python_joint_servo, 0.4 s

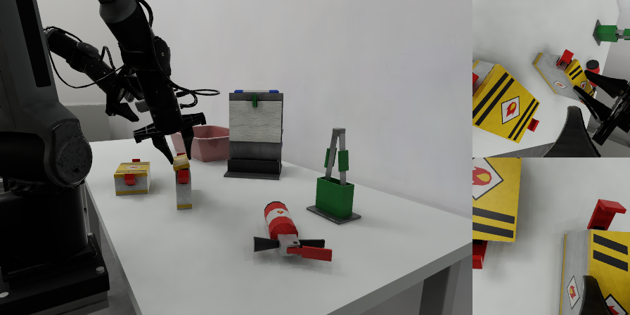R joints 36 87 -40 4 22 -39, 253 -99 98, 35 28 -89, 91 -34 24, 31. L joints -29 65 -32 -68 25 -4, 218 65 189, 38 -73 -57, 27 -50 82, 53. Camera -6 -723 243, 53 82 -22, 84 -55 0
right.servo_j([0.633, 1.521, -0.700, 0.075, 0.379, -0.682])
right.gripper.move(0.031)
left.servo_j([-0.508, 1.135, -0.550, -1.184, 0.441, -0.070])
left.gripper.move(0.053)

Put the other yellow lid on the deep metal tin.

right.servo_j([0.480, 1.605, -0.812, 0.442, 0.596, -1.053])
right.gripper.move(0.000)
left.gripper.move(0.054)
